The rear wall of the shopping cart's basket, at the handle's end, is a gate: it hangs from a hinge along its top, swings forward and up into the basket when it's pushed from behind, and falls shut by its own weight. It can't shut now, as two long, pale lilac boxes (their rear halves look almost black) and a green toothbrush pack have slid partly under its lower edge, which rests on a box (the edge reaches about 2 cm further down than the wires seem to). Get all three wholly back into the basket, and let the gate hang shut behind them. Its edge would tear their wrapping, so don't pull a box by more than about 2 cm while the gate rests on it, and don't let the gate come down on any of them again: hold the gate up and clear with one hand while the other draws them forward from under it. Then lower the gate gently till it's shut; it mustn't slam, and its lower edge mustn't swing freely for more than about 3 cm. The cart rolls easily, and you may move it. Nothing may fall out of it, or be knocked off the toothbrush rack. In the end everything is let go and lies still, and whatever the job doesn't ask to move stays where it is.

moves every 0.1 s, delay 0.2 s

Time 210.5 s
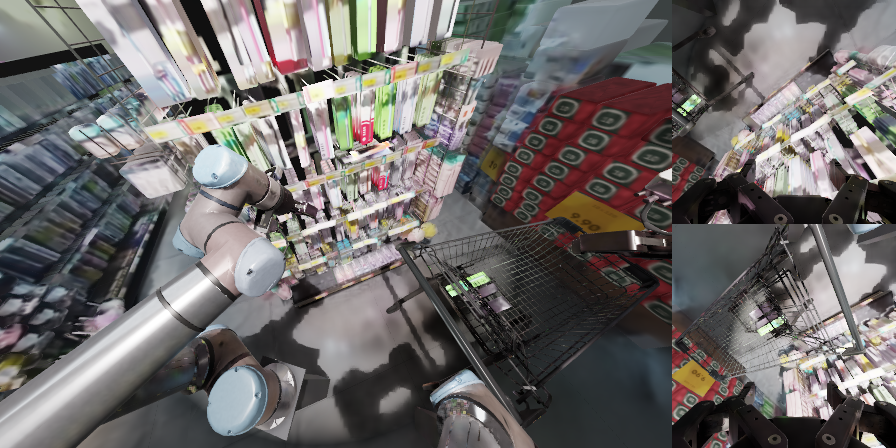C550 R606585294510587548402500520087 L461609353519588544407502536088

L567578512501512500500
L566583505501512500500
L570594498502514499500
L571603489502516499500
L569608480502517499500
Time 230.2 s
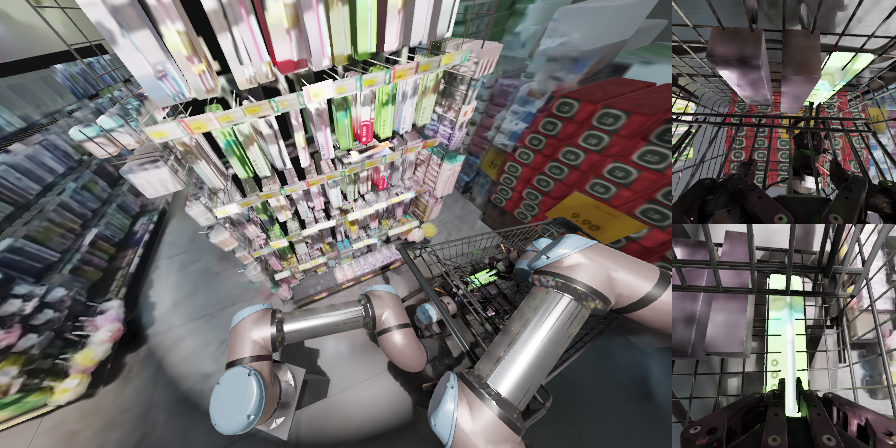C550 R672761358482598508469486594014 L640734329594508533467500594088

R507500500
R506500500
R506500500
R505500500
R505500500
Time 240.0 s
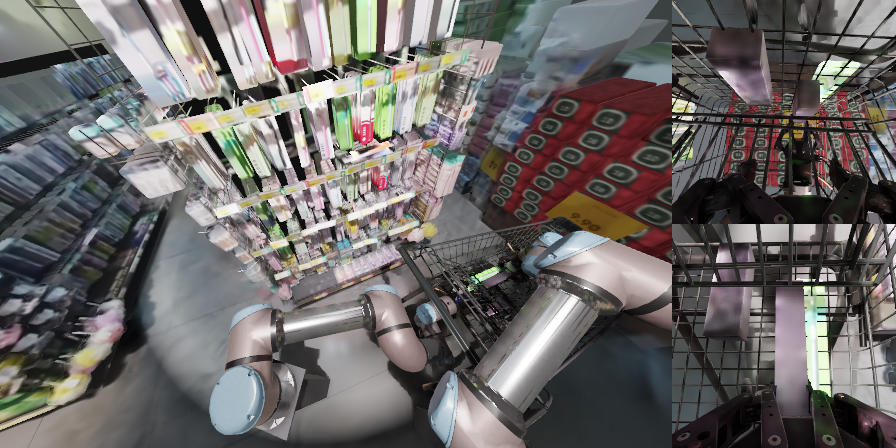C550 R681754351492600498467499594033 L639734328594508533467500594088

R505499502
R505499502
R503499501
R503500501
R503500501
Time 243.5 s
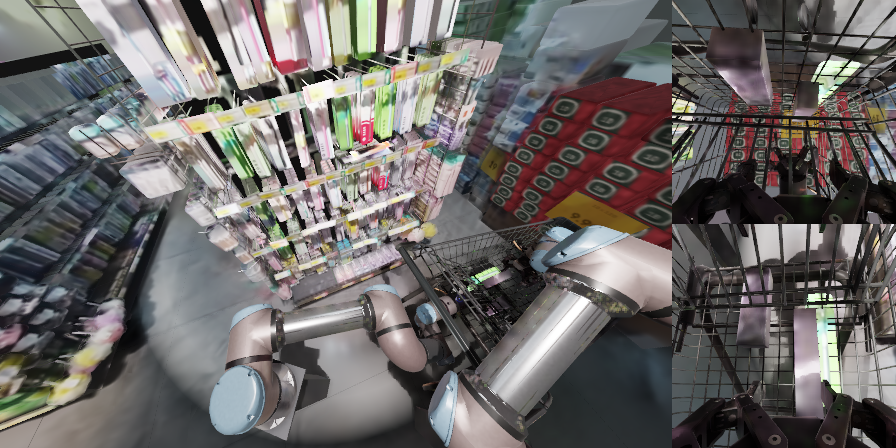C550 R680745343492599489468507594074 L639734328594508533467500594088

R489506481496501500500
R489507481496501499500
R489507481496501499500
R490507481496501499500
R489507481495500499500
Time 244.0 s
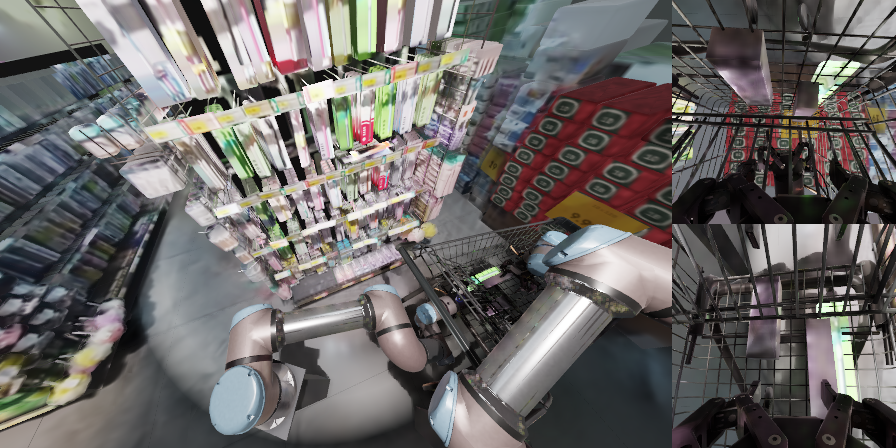C550 R677747337492598485469512594074 L639734328594508533467500594088

R490507481495500499500
R490506482496500500500
R491506483496501500500
R492505486497501500500
R493505487497501499500
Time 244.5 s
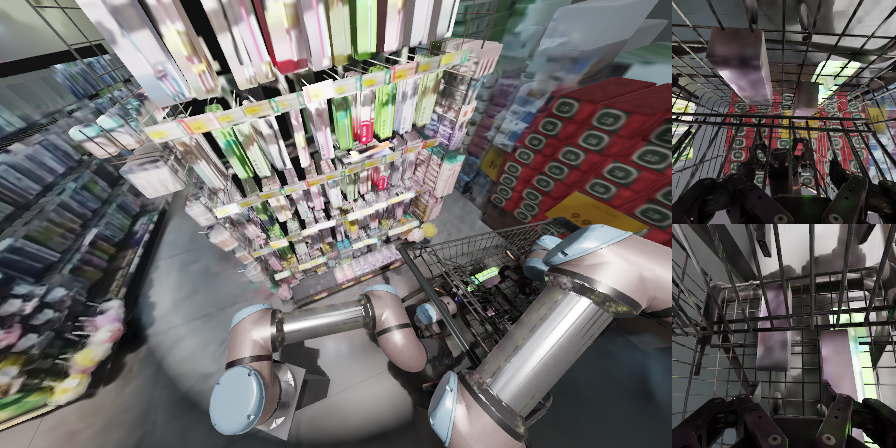C550 R674749331492598480469517594074 L639734328594508533467500594088

R494505489
R495505490498501499500
R495504491
R496504492498500500500
R496504492
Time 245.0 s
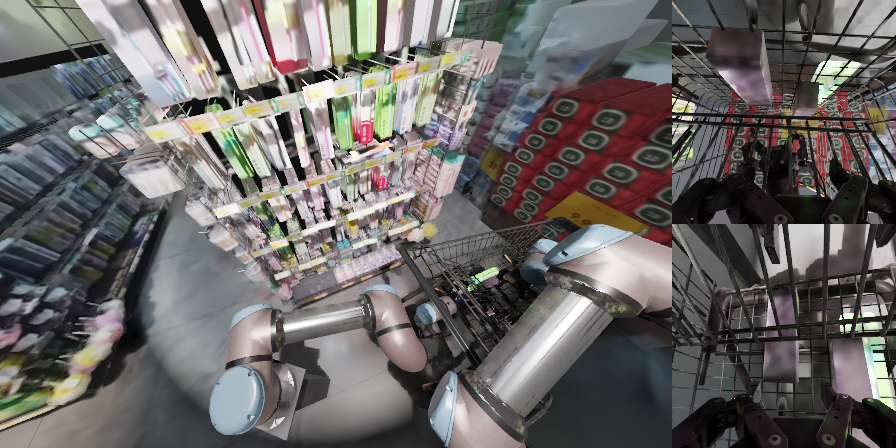C550 R671751327492597477470520593074 L639734328594508533467500594088

R497503493
R497504494498500500500
R497504494
R497503495
R497504495
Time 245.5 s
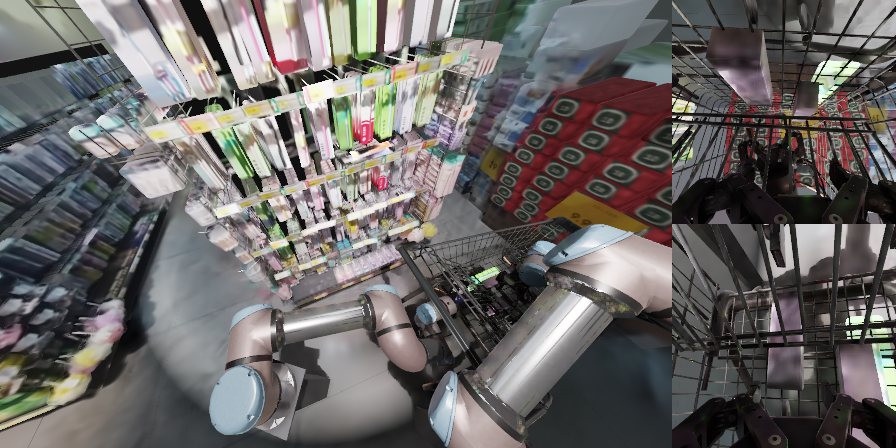C550 R670752324492597475470522593074 L639734328594508533467500594088

R497504495
R497504496499501500500
R498504496
R498503496
R498503497
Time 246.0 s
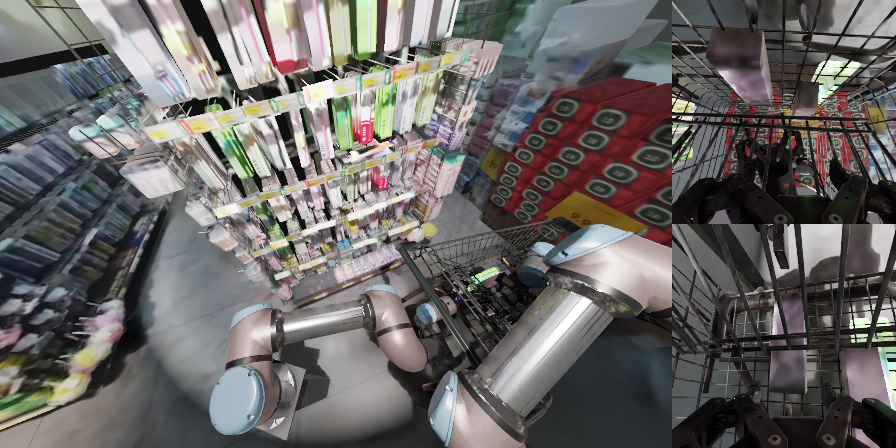C550 R669753323492596474470522593074 L639734329594508533467500594088

R498503497
R499504498
R499505498
R499505499
R499505499
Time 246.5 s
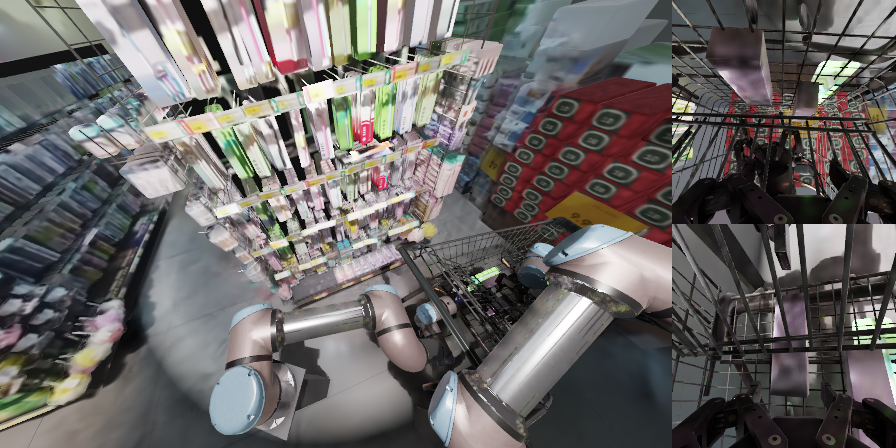C550 R669753322492596474471523593074 L639734329594508533467500594088

R499505499
R500505499
R500504499
R500503499
R500502499
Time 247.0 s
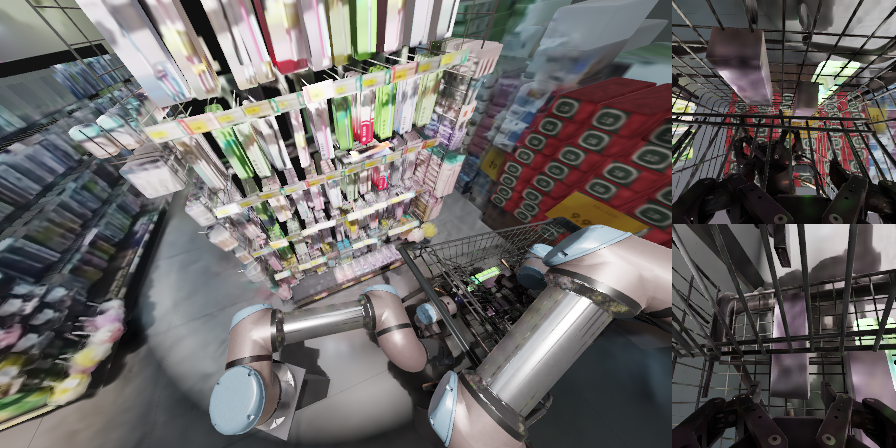C550 R669755322492596474471523593074 L639734329594508533467500594088

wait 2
R499507498
R498512497499500499500
R498517495
R497520494
R497522493499501499500
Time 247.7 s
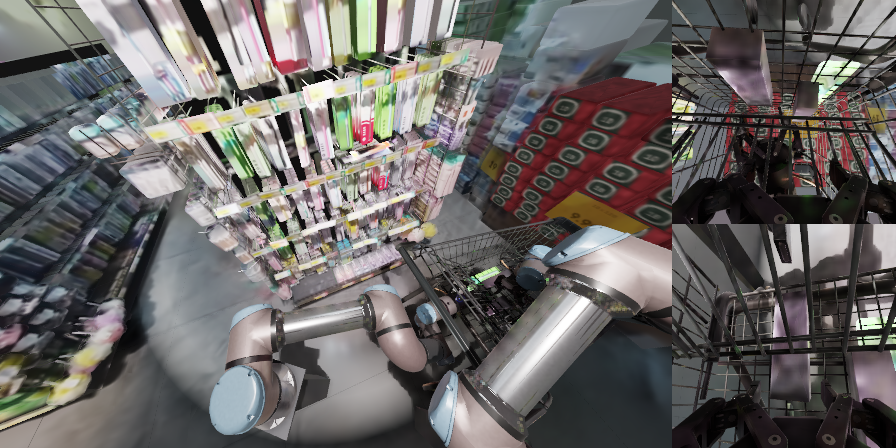C550 R669756321492596473471523593074 L639734328594508533467500594088

R497518495
R498514496
R499509498499500500460
R500505499500500500460
R500502500500500500460
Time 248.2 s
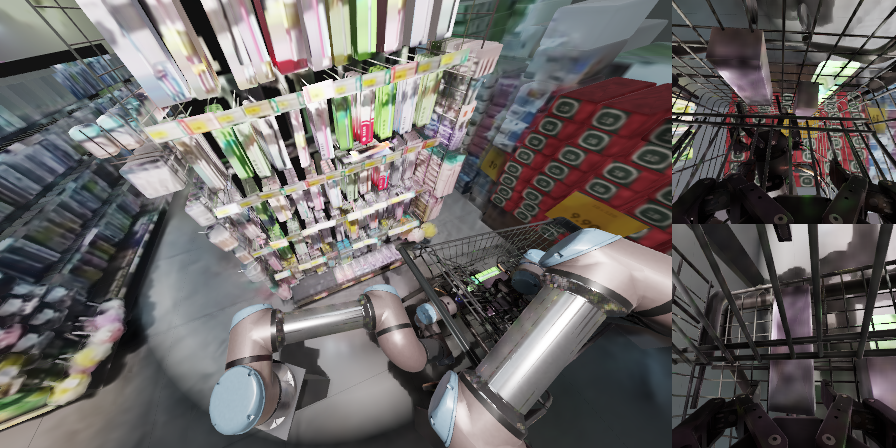C550 R668762319493596473471524593074 L639734328594508533467500594088

hold
R501499500500500500460
R500499500500500500460
R503495501500500500460
R506492502500500500460
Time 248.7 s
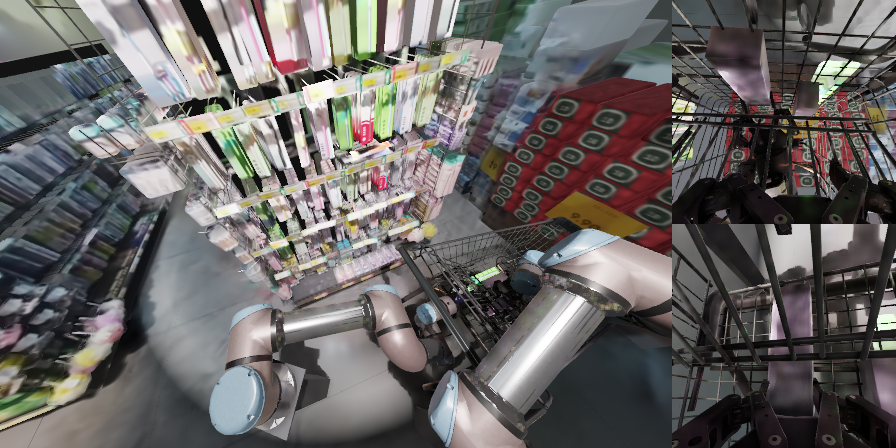C550 R668763319493596472472525593052 L639734328594508533467500594088

R511491504
R517490506
R521491508500499499490
R523492509
R524494509
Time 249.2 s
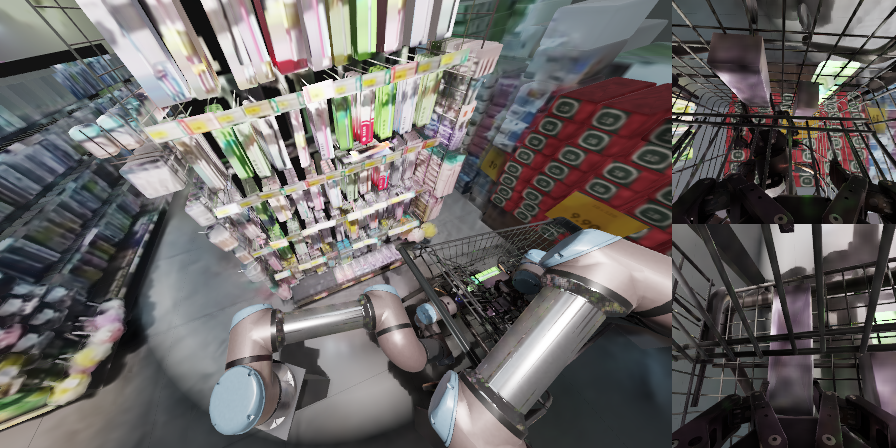C550 R670762319493596472471525593052 L639734328594508533467500594088

R522496508500498500490
R518497506
R516497506
R515497505
R514497505
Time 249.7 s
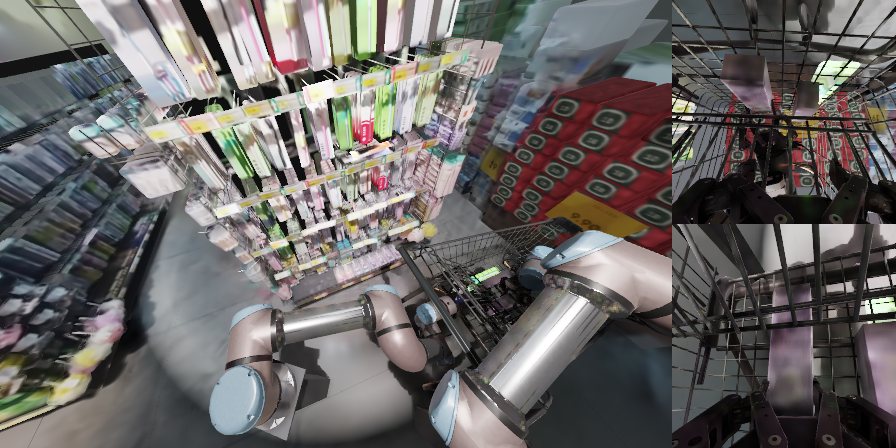C550 R676760322494596472470525592052 L639734328594508533467500594088

R514497505
R513498505
R512498504500499500490
R511498504
R510498503
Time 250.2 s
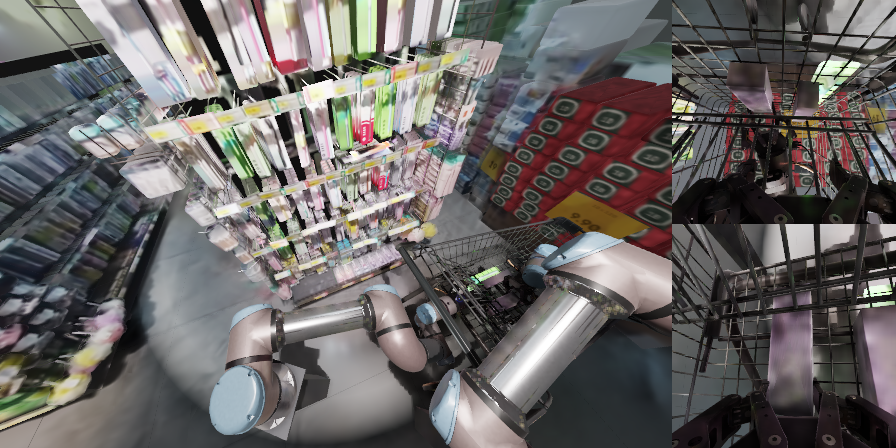C550 R680760323494596472470525592052 L639734329594508533467500594088

R509498503
R508498503
R508498503
R507498503
R506499502
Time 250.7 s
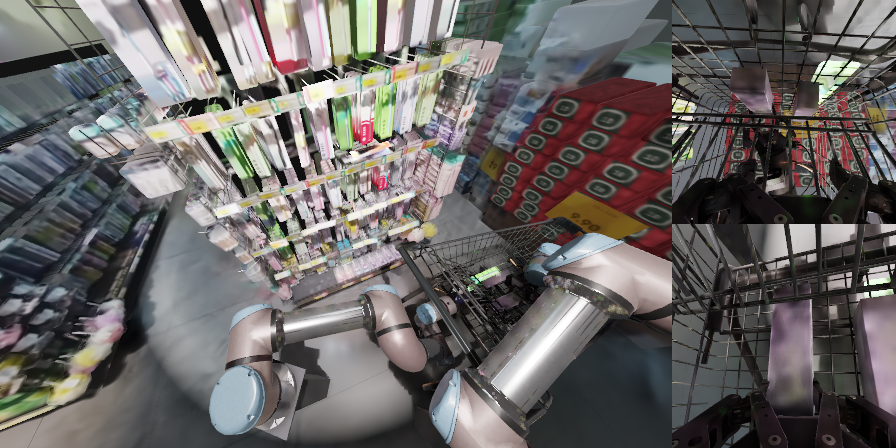C550 R683759324494596472469525592052 L639734329594508533467500594088

R506499502
R505499502
R505499502500499500490
R504499502
R504499502
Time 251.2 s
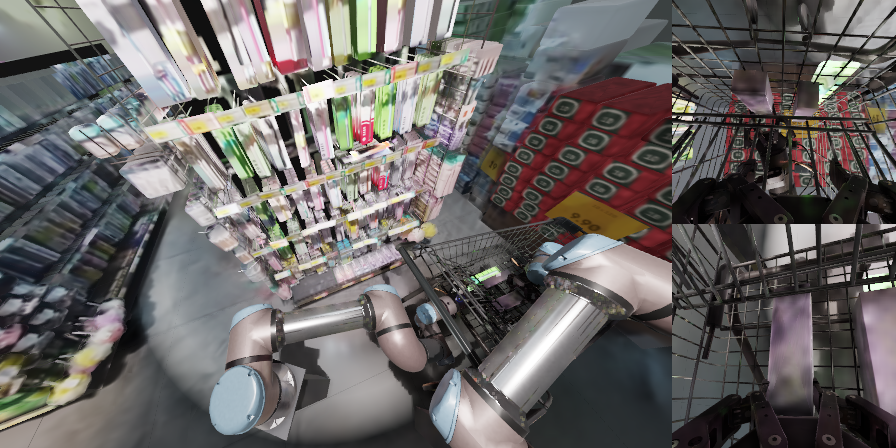C550 R685759325494596472469525592052 L639734329594508533467500594088

R504499502
R504499501
R504499501
R504500501
R504500502
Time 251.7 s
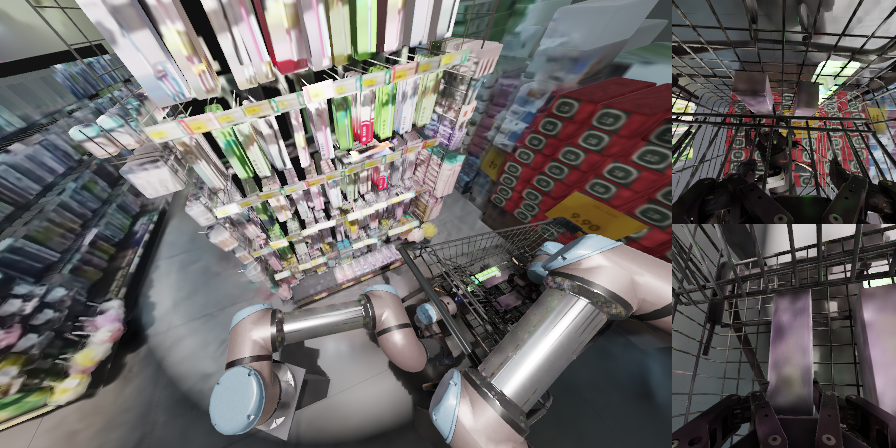C550 R686759325494596472468525592052 L639734329594508533467500594088

R503500502500500500519
R502501501500500500519
R501500501500500500519
R501500500500500500519
R501500500500500500517
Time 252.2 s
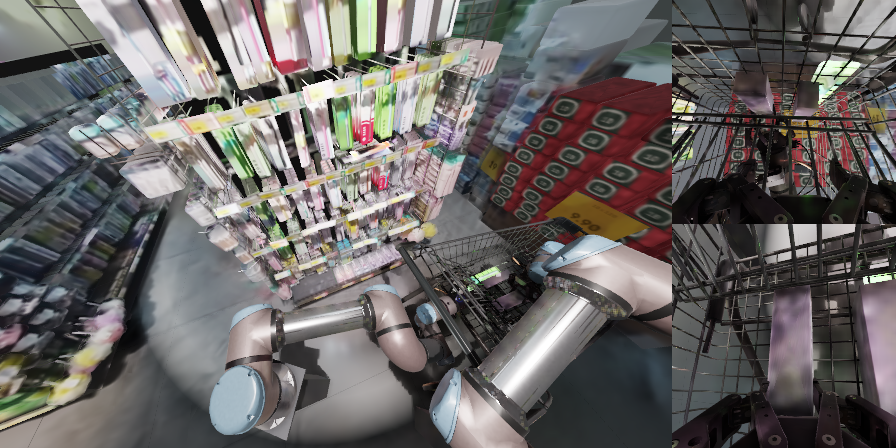C550 R687759325494596472468525592053 L639734329594508533467500594088

hold
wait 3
R500494502 L496503498
R500488504 L492506497
R501482505 L488509495
R502477508 L485511494
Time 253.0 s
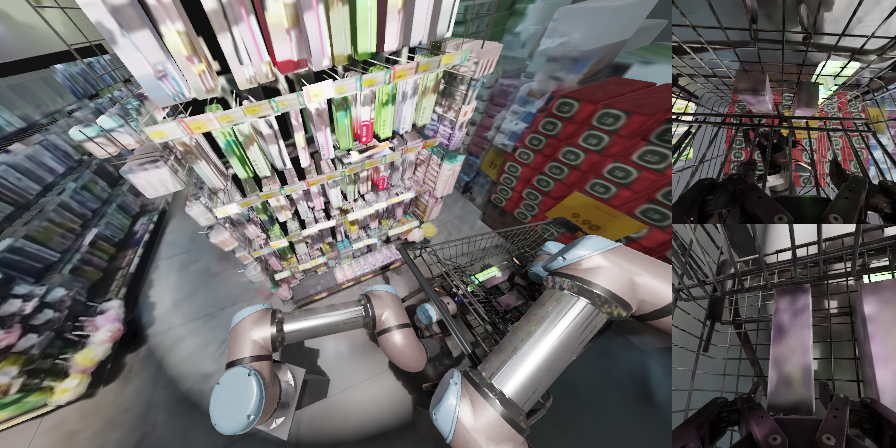C550 R687759325494596472468525592071 L639734328594508533467500594088

R502474509 L484512493
R502474509 L483513492
R502473509 L483514492
R502473509 L483514492
R502475507500500500516 L482514492
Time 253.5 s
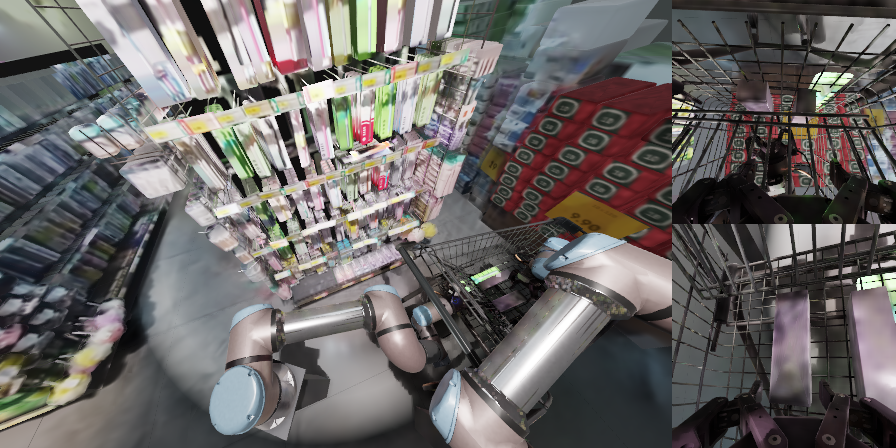C550 R688754327494596472468525591071 L635737327594508533467500594088

R501478506500500500516 L481513492
R501480505500500500516 L480513491
R501481504501500500516 L479513491
R501482504501500499505 L479513491
R501482503 L479513491
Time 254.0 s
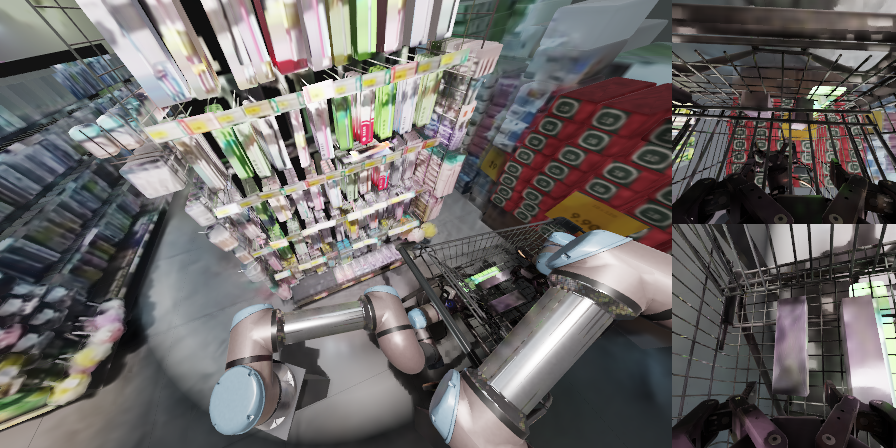C550 R688748328494596471468525591084 L630741325594508533467500594088

R500484502 L480513491
R500484502 L479512491
R500484502 L479512491
R500483502 L478511491
R500483502 L478511491
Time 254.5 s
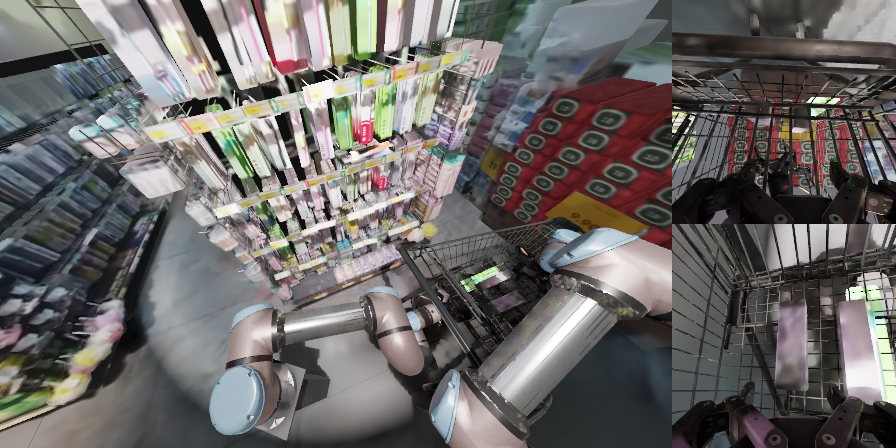C550 R688743329494596472468525592087 L624744323594508533467500594088

R500483502 L478511491
R500483503 L478511490
R500484503 L478510491
R500481503 L481509492
R500478503 L484508493
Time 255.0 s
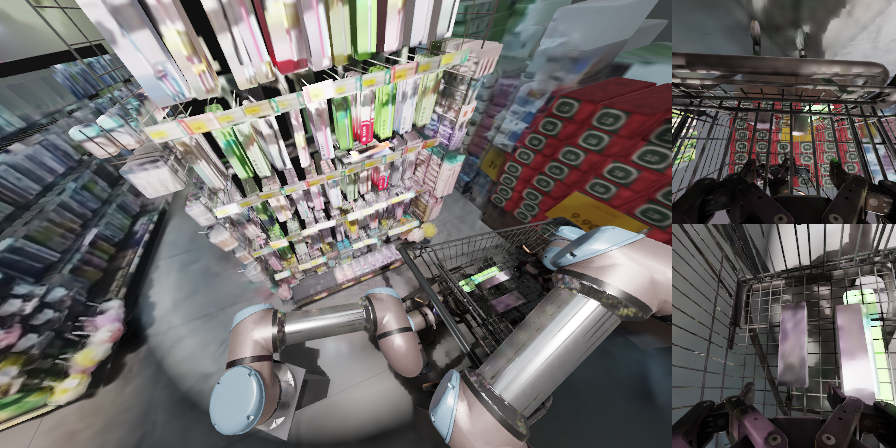C550 R688739329494596472468525592087 L617747321594508533467500594088

R500476503 L487507494
R500474503 L489506495
R500473503 L490505495
R500473503 L490505495
R500474503 L490505495
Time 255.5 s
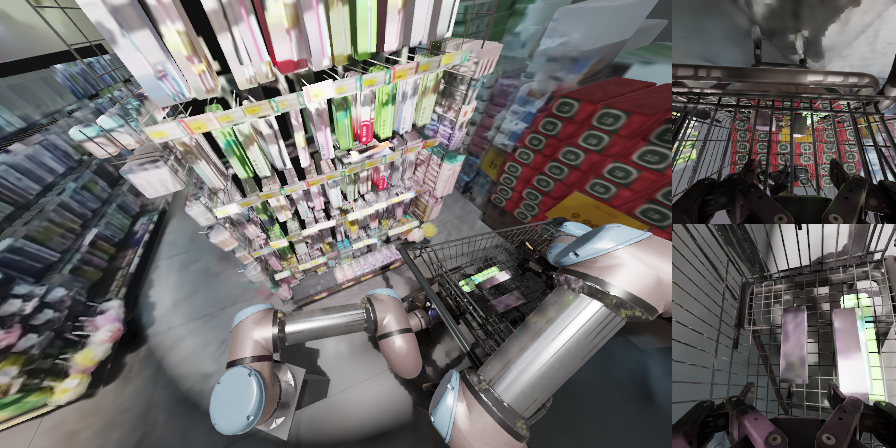C550 R688733330494596472468525592087 L613749319594508533467500594088

R500475502 L491505495
R500479502 L492504496
R500482502 L491503495
R499485502 L489501495
R499487502 L488500494
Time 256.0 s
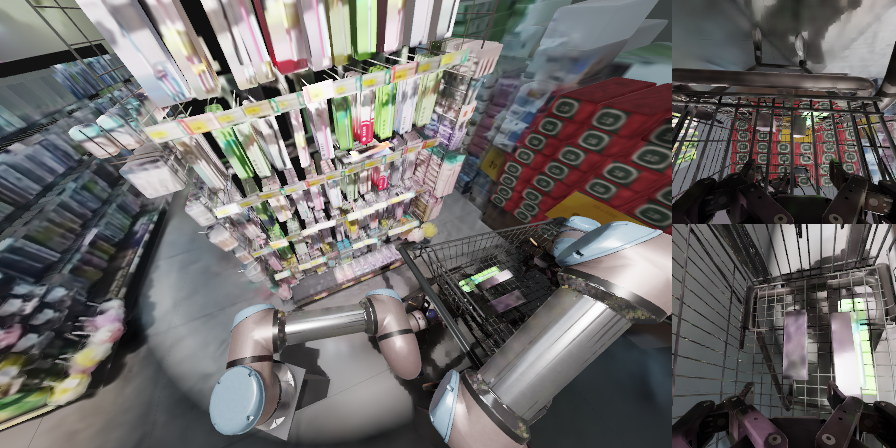C550 R689726330494596472468525592087 L610749318594508533467500594088

R499488502 L488498494
R499489502 L489496495
R500490502 L490496495
R500491502 L491497495
R500492502 L491497495
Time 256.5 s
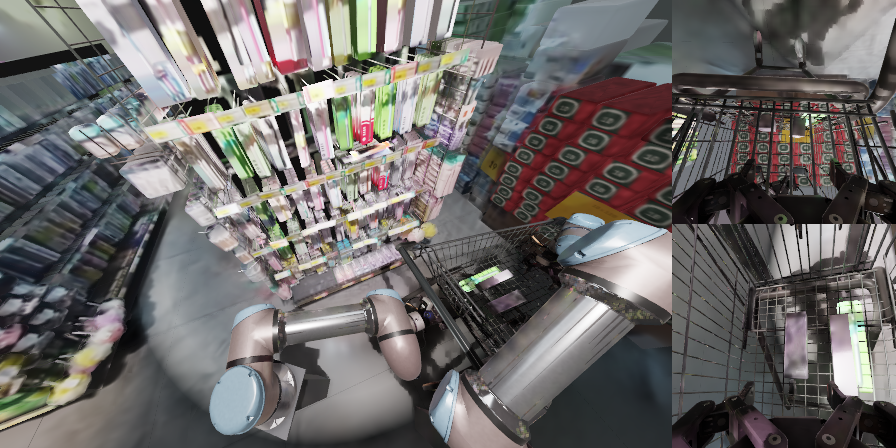C550 R689723330494596472468525592087 L607750317594508533467500594088

R500492502 L492497496
R500492502 L493497496
R500493502 L494497497
R500493502 L495498497
R500494502 L495498497
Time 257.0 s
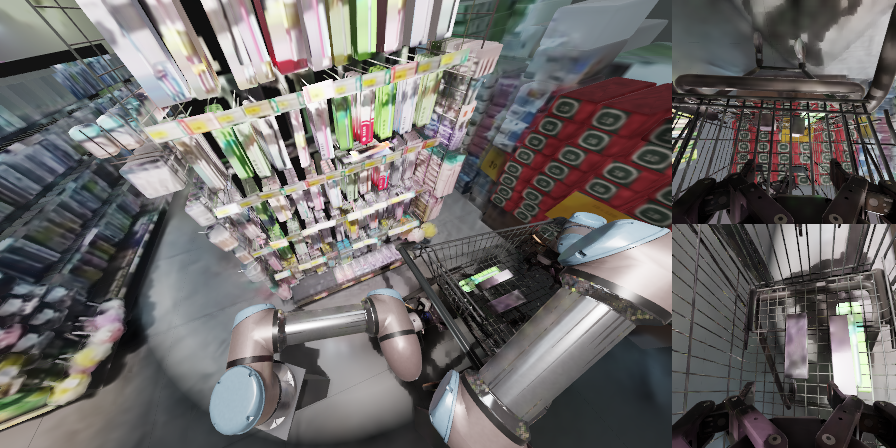C550 R688721330494596472468525591087 L604749316594508533467500594088

R500494502 L496498497
R500494502 L496498497
R500494502 L497498497
R500494502 L497498497
R500495502 L497498497
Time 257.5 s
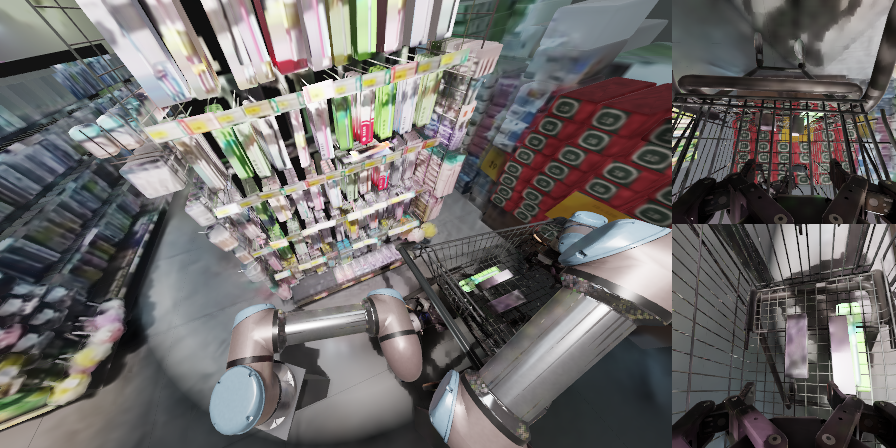C550 R688720330494596472468525591087 L602749315594508533467500594088

R500495502 L497498497
R500495502 L497498498
R500496501 L497498498
R500497501 L497498498
R500497500 L497498498
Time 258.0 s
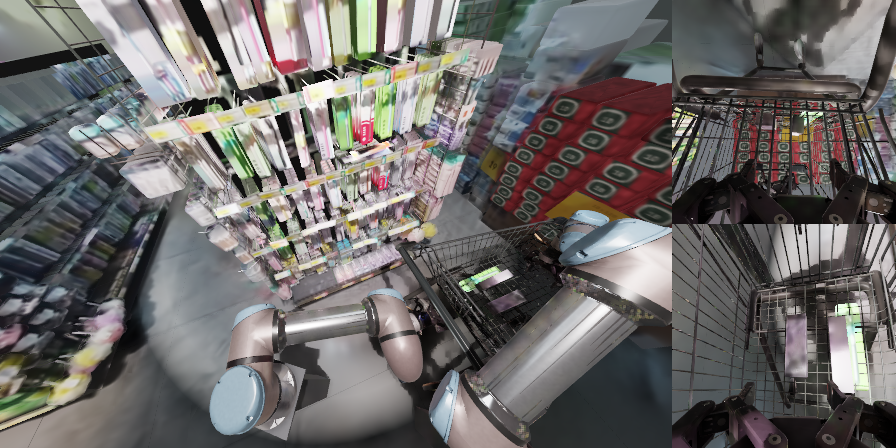C550 R688719331494596472468525592087 L601748315594508533467500594088

L497498498
L498499498
L499499498
L500499498
hold
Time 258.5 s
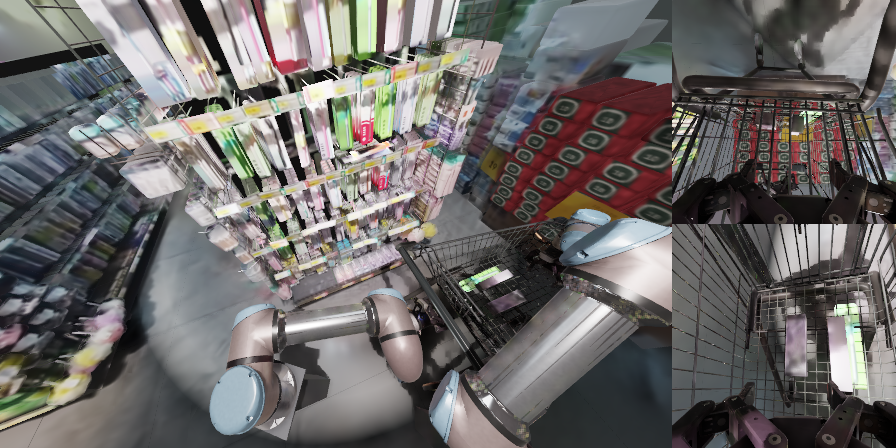C550 R688718331495596472468525592087 L600748315594508533467500594088

hold
hold
hold
hold
hold
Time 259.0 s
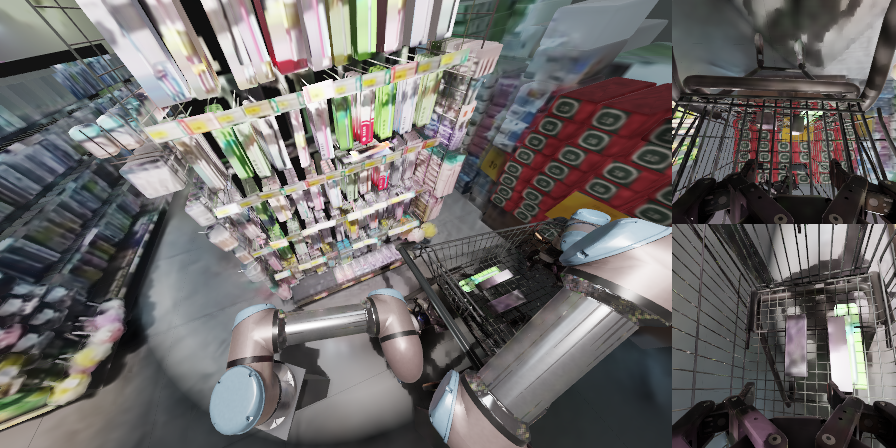C550 R688718331495596472468525592087 L600748314594508533467500594088

hold
hold
hold
hold
hold
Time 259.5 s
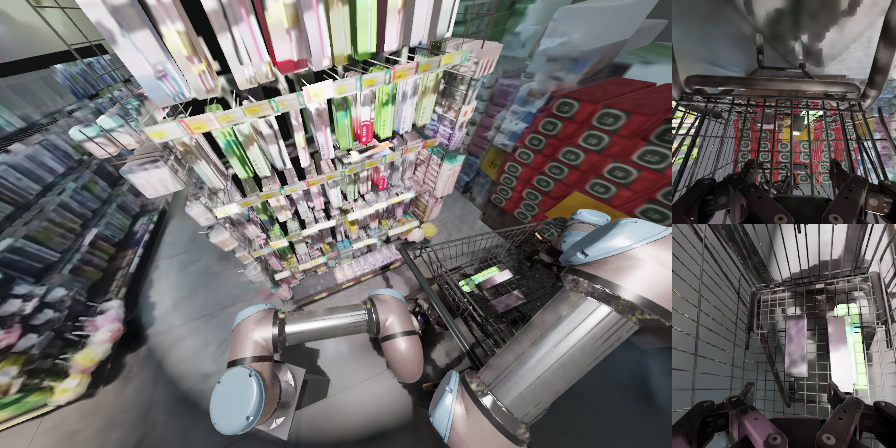C550 R688718331494596472468525592087 L600748314594508533467500594088

hold
hold
hold
hold
hold
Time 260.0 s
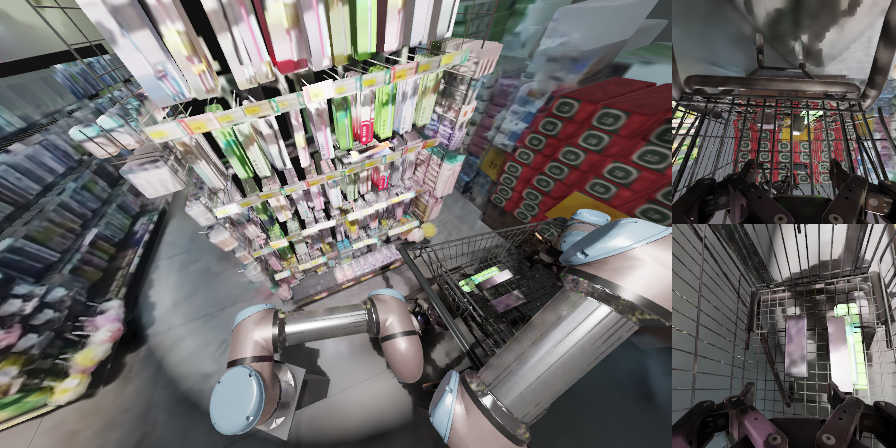C550 R688718331495596472468525592087 L600748314594508533467500594088

done
